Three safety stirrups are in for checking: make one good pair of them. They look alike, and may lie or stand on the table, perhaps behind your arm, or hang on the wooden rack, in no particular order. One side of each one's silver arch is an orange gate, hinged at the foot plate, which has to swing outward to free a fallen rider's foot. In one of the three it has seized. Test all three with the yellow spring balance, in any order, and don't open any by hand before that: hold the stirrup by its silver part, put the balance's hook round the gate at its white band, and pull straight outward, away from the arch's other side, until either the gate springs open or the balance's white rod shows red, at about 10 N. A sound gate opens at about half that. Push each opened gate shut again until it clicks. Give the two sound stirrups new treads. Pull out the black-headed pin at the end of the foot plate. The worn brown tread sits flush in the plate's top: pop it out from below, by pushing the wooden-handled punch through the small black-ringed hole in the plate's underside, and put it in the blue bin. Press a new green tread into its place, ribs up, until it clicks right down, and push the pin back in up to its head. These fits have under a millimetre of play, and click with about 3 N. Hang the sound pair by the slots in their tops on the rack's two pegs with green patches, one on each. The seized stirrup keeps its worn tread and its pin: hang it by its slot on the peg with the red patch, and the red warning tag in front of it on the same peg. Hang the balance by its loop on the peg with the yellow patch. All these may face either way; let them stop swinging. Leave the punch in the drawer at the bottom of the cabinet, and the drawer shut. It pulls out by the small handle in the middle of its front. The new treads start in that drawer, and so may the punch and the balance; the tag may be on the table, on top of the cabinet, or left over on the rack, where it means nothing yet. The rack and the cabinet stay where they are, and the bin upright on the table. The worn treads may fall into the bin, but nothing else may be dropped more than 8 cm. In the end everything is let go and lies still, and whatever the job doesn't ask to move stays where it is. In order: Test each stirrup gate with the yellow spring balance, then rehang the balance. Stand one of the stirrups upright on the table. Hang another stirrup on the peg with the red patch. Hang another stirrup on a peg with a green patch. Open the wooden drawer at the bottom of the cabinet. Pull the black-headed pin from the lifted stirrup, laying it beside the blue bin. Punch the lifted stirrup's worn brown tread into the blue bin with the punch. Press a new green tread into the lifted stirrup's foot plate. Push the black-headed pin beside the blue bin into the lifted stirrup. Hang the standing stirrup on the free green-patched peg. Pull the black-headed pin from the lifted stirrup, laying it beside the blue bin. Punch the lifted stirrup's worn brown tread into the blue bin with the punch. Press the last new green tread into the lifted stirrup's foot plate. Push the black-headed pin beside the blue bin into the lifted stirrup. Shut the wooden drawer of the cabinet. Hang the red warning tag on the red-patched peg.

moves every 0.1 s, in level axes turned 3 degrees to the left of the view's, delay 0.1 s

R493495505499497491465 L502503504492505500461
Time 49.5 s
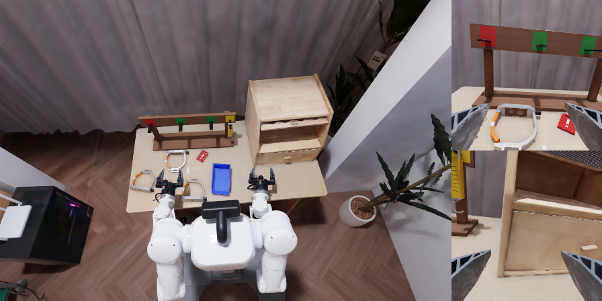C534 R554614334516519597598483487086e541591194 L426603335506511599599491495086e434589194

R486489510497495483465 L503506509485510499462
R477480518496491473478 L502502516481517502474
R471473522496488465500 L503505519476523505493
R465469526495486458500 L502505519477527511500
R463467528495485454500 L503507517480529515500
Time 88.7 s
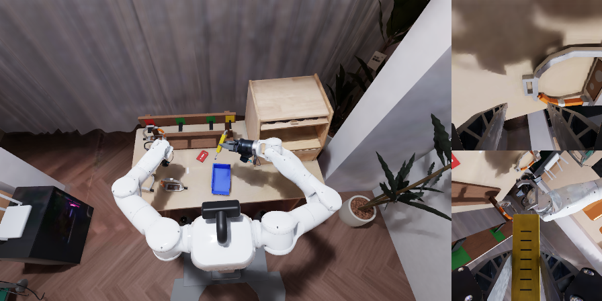C534 R496556345409523534460437434030e602553261 L383626352449586504474488404044e394541280

L500502498500497500500e503497504
Le500495502
hold
hold
hold
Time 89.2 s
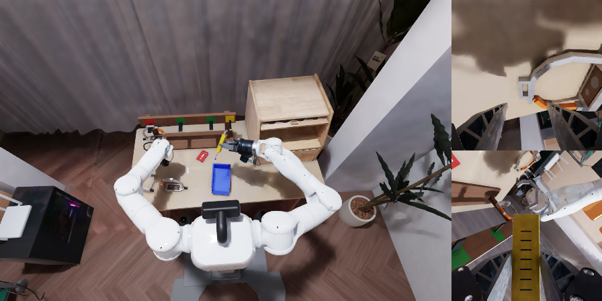C534 R496556345409523534460437434030e602553261 L383627351449586501479488403044e396541281

hold
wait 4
L495508501
L491516502500499501500
L489521500
L490521501500500501500
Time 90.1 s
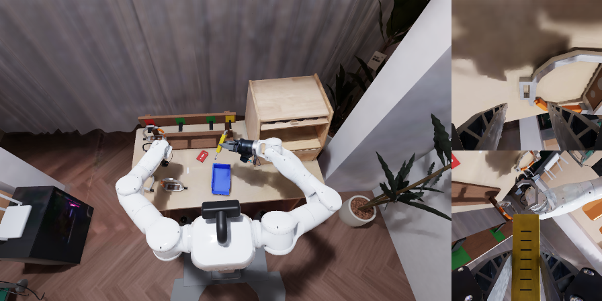C534 R496556345409523534460437434030e602553261 L380631352448586501480489403044e397543282

L489519499
L491517499
L492515499
L492515499
L495509499e505501504
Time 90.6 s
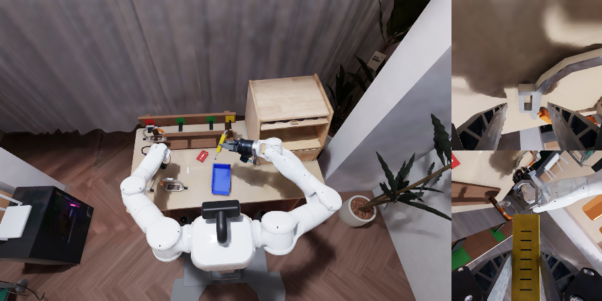C534 R496556345409523534460437434030e602553261 L375639352448585501480489403044e399547282

L499504499e503498503
L500499502500500501460
L501500501500500501460
L501500500500500501469
L501500500500500500475
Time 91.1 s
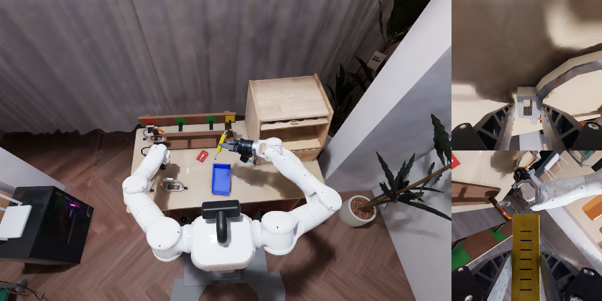C534 R496556345409523534460437434030e602553261 L374641352447585501480489403026e401547283

L501500500500500500475
L501500500500500500475
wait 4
R489502502499501502490 L500488500
R479504504499503504490 L500475500
R467509504498503506490 L500461503500508498490
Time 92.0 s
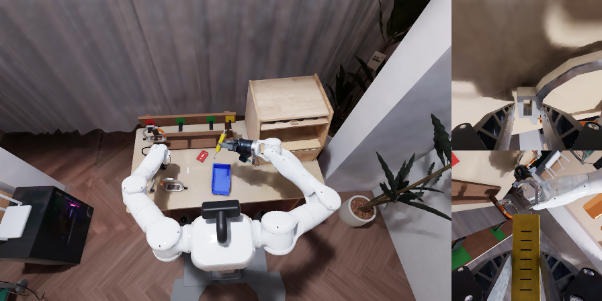C534 R493556347409521536459436435030e601554262 L375638351447585500480488403026e399545282

R461512505497504507490 L503456503500516496490
R477518511497502506490 L516450504502526495490
R497523516498501504490 L529446505502534493490
R509523520 L545450505504536492490
R507520515 L551456504506535493490
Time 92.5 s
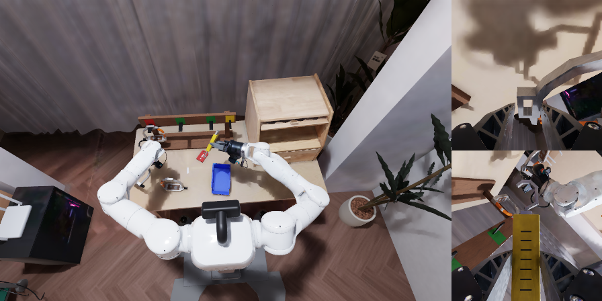C534 R484563352409514539463431438030e594562266 L383615353460589521442493419026e385532270

R504511509 L559466500506534494490
R501505504 L560470498508532495490
L563477495509530495490
L563482492510529496490
L566488490512528497490
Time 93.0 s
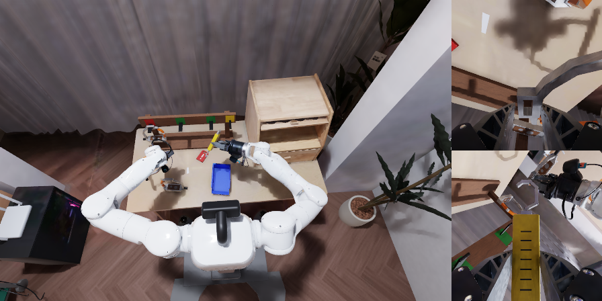C534 R485567355409514540462430439030e593563267 L410601353486588546409507459026e377527258

L565492488513527497490
L565497484514526497490e496512489
L564499482516525498490e497514492
L565502480518524498490
L564504479519523499490
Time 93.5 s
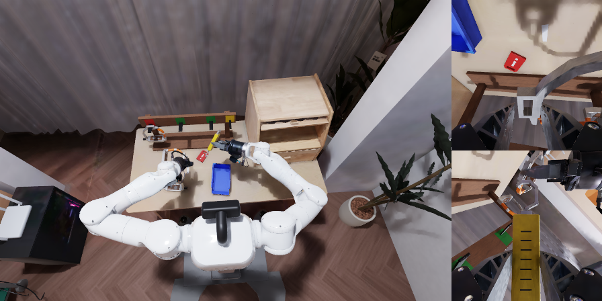C534 R485567355409514540462430439030e593563267 L443597348517572567401514510026e375531253

L564506476522522500490
L564506476524521500490
L556506476522518500490
L548505480522514501490e513529515
L533504486518509501490e512527511
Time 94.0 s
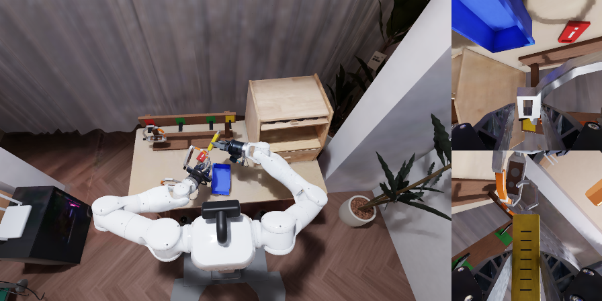C534 R485567355409514540462430439030e593563267 L478597337547537580414498552026e379540259

L525504489513507500490
L510501497507503500490
L502502499
hold
hold
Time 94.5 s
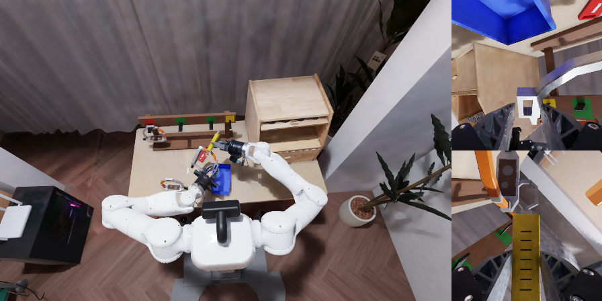C534 R485567355409514540462430439030e593563267 L486598334554524581419489557026e383547263

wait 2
R504505505499499500490
R507510510499498499490
R509514514
R508514514
R508508513
R508501512
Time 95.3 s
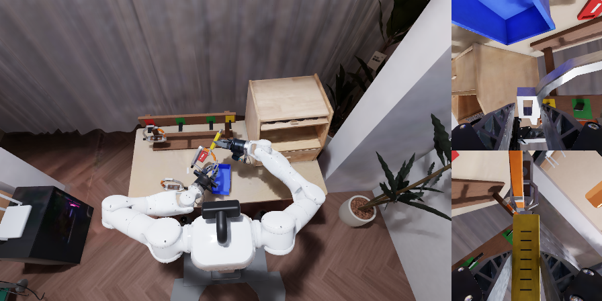C534 R489572360409515538463430439030e591563269 L486598334554524581419489557026e383547263

R507494510
R506493507
R506492506
R506491507
R507491507
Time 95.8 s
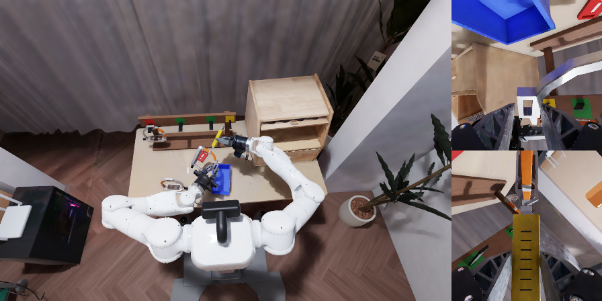C534 R491571363408516537463430439030e590562271 L486597334554524581419489557026e383547263

R507491508
R508491508
R508491509
R507493507
R503497502
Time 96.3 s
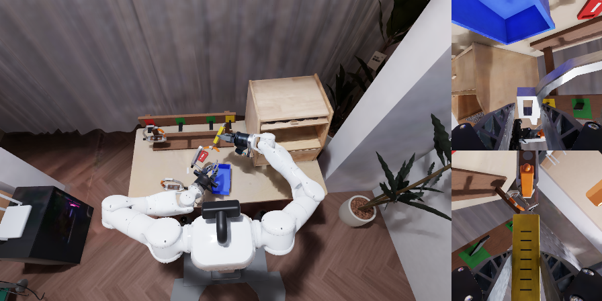C534 R493567366409516537463430439030e590560272 L486597334554524581419489557026e383547263

hold
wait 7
R496506496
R492512491
R489514487
R488513485
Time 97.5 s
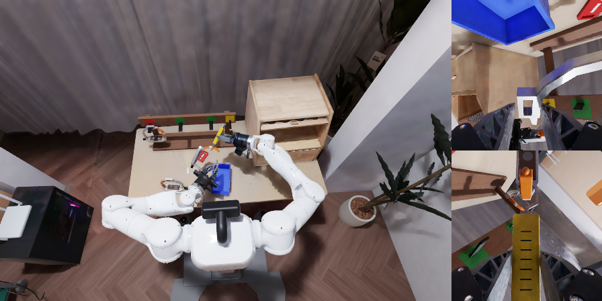C534 R492569365409515538463430439030e591561271 L486598334554524581419489557026e383547263

R489512486
R489514486
R491513489
R492511491
R494509493
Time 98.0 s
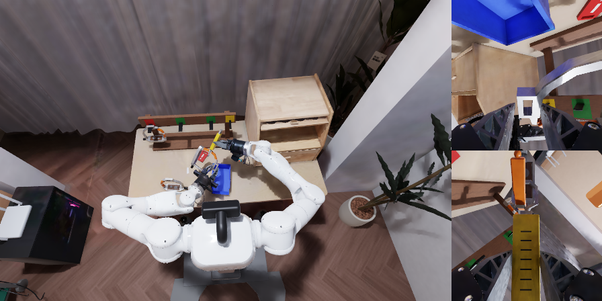C534 R488573359409515538463430439030e591563269 L486598334554524581419489557026e383547263

R495509494
R496508496
R498505497
R498505497
R498505497
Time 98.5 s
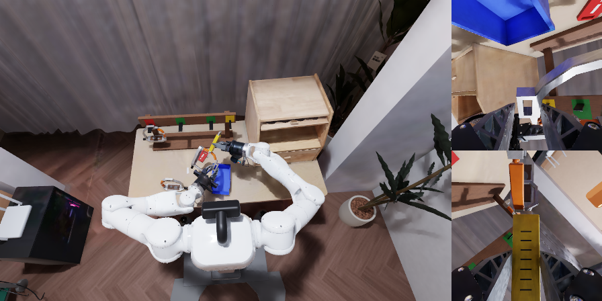C534 R487575358409515538463430439030e591564268 L486598334553524581419489557026e383547263

R498505497
R498505497
R498504498
R499503499
hold
hold
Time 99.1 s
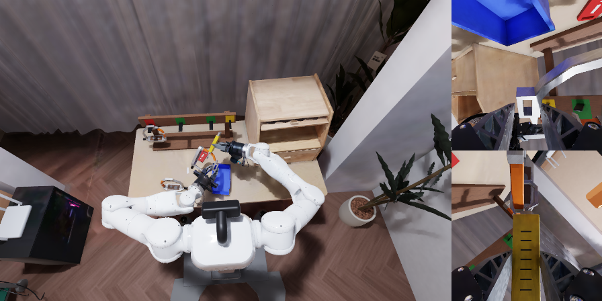C534 R486576358409515538463430439030e591564268 L486598334554524581419489557026e383547263

R503493502
R506486505
R502475498
R497466491
R496460486504507497490 L489504497502498501490
R499460487507515493490 L478506494504497502490
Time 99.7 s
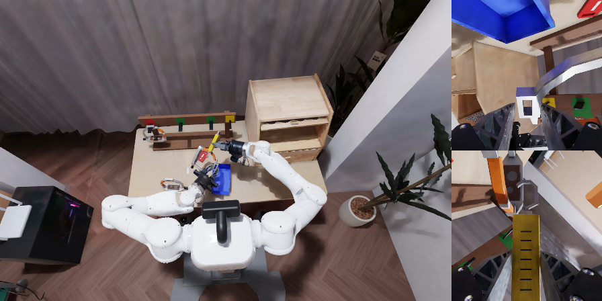C534 R486568355410518540460430441030e593562267 L486597334553523581419488557026e382547262

R510483490511522487490 L472509493504496502490
R519508496512526483490 L474507493504496502490
R526533504509526482490 L484506495502497502490
R528544509508524482490 L494505498
R529551516506523482490 L500502499
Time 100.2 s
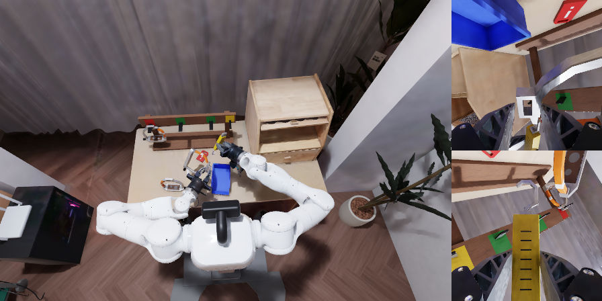C534 R495572356442529576421457457030e597562261 L476598332548518586416482551026e379546257

R527550519505522483490e480526503 L500502499
R525546529503524482490e468530512 L499502499
R523543535502525481490 L499502499
R512524538502520484490 L500502499
R506511539501515488490
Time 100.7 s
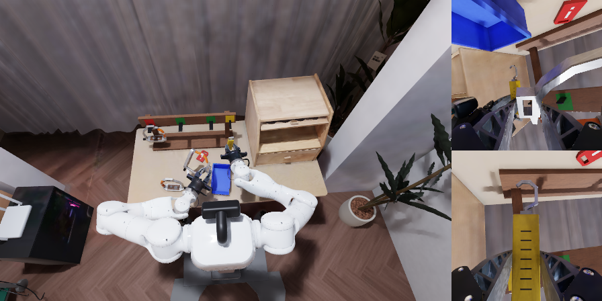C534 R509596368491536593401492493030e585573265 L476599332548519586416482551026e379546257

R502498536502508495490
R501496531502503499490
R503495518
R503494508
R502495504
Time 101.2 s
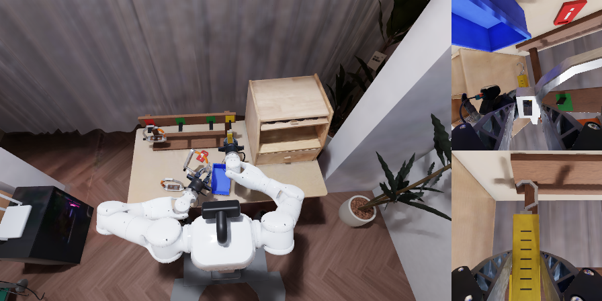C534 R509599381503535594400501503030e574575274 L476599332548519586416482551026e379546257

R502495504
R502495503
R502496502
R501497501
R501498501
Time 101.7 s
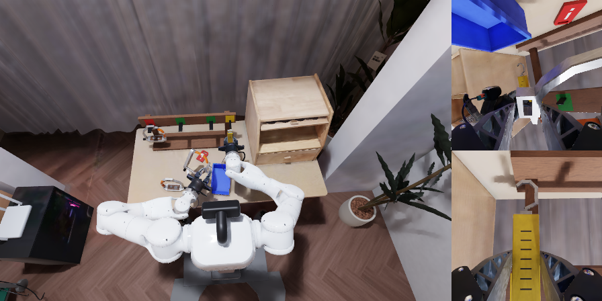C534 R510598381503534594400500503030e574575274 L476599332548519586416482551026e379546257

hold
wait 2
R501500503
R502500505
R503501506501500500490
R502501505
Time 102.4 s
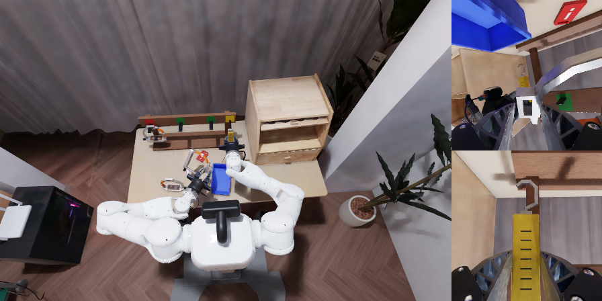C534 R510597383503534594400500503030e574575274 L476599332548519586416482551026e379546257

R502502506
R501501506
R500501506
R499501507
R500501508
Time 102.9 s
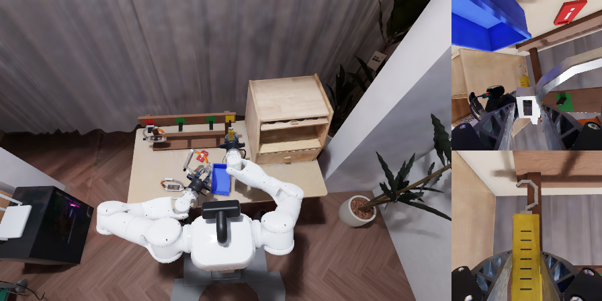C534 R511597386503533594400500503030e573574275 L476599332548519586416482551026e379546257

R500500505
R500501504
R499501506
R500501506
R500501506
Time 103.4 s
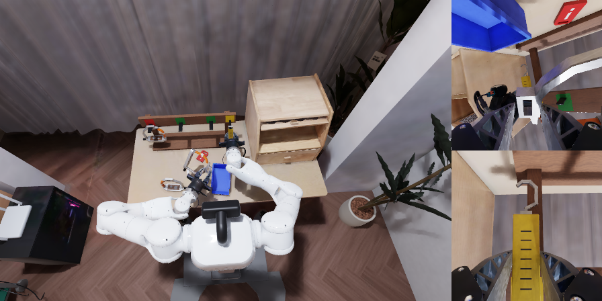C534 R511597389503533594400500503030e572574276 L476599332548519586416482551026e379546257

R499501507
R499501506
R500501506
R500501507
R500501507
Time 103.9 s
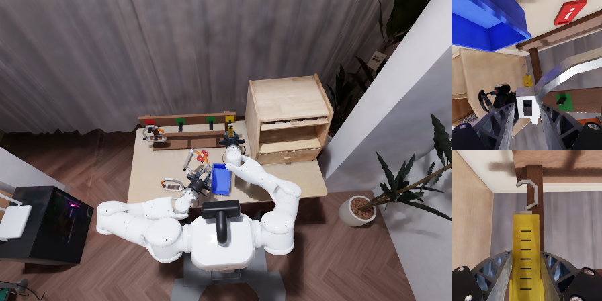C534 R511597392503533594400500503030e570573278 L476599332548519586416482551026e379546257

R499501503
hold
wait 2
R500503500
R500505500
R500506500
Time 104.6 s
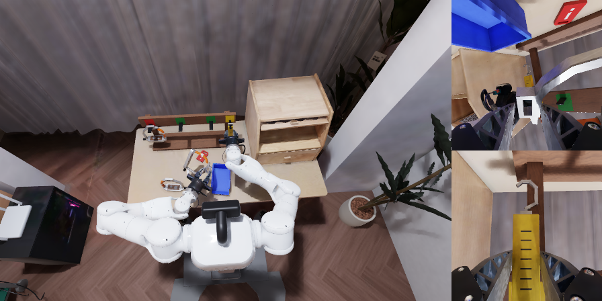C534 R511598393503533594400500503030e569573278 L476599332548519586416482551026e379546257

R499507499
R499505499500500499520
R499504499500500499520
R500503499500500500518
R501503499
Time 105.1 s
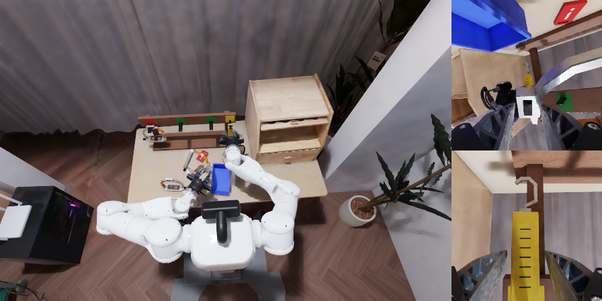C534 R511599393503533594400500503046e569573278 L476599332548519586416482551026e379546257

R500503499
R500502500
R500502500
R500497488
R499493476
R498489466501500506508
R499486463502501512508
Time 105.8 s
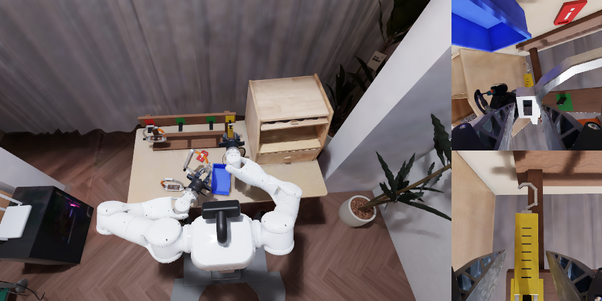C534 R511598389504533594400501504049e571574276 L476599332548519586416482551026e379546257

R505486462503502527505
R510486463505502539500
R522488459504504545500
R529488454501504547500
R539491453499505547500
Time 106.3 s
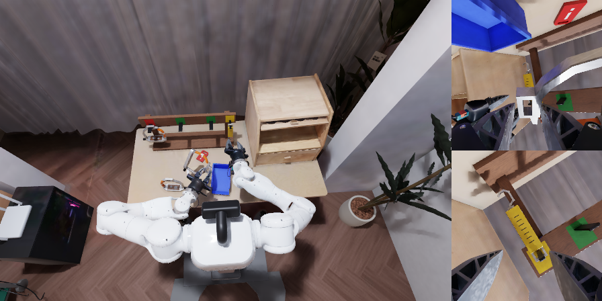C534 R516590367489524596420441506057e585578256 L476599332548519586416482551026e379546257

R545494454498506547500e532489431
R552503460496507546500e526484430
R557509465495507545500
R562516473494508542500
R563521478493509541500
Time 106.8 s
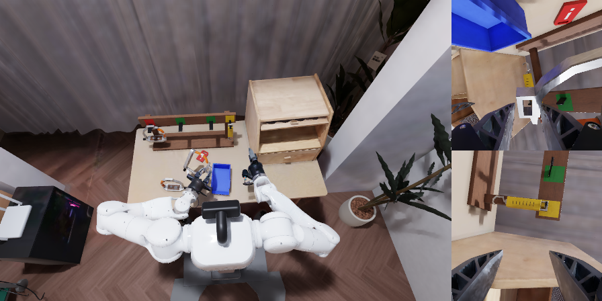C534 R539590348481516597495401515057e598573224 L476599332548519586416482551026e379546257

R564527486493510538500
R563530491493510537500
R563533497493511536500
R562533500493512535500
R559535502493512534500
